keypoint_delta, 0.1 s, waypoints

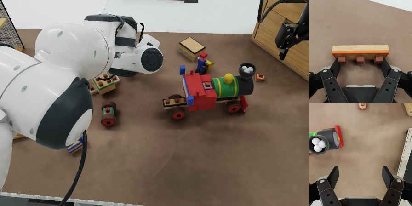R 367 452 494, 1 100 0, 100 -1 -4, 80. L -123 693 773, -29 64 72, 93 1 36, 77. Camera 703, -3 79 61, 100 4 0

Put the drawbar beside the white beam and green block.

R501500500502499500493501500 L492454502478511477557525501
